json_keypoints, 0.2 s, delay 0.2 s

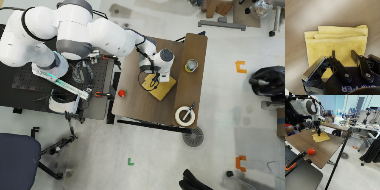R 655 72 37, -1 0 -100, 54 84 0, 50. Camera 601 -310 1119, -4 22 -98, 99 16 0
{"arm": {"points": [657.0, 71.5, 157.3, 636.8, 42.4, 37.4, 674.2, 101.3, 37.1]}}

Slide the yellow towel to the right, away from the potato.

{"arm": {"points": [662.2, 73.6, 150.0, 650.0, 55.0, 30.0, 673.5, 92.5, 30.0]}}
